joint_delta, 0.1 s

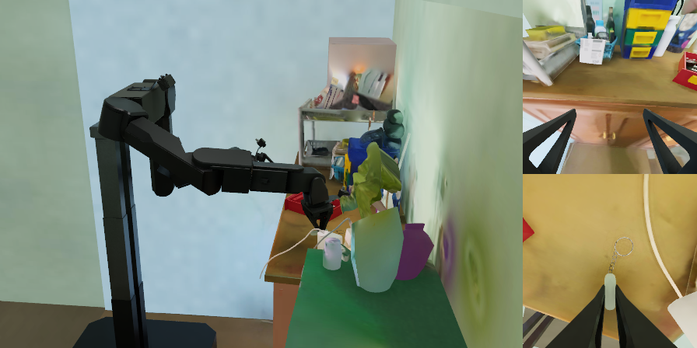R joints -72 29 73 -43 -73 12 73, 634 -288 45, 17 8 -98, 41 -91 -1, 14. L joints -1 -4 3 112 6 1 -42, 450 235 41, 94 2 -35, 3 -100 2, 99. Camera 605 -1768 761, -10 93 -34, 99 10 0

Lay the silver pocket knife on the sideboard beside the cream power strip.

R509491505523502497489486
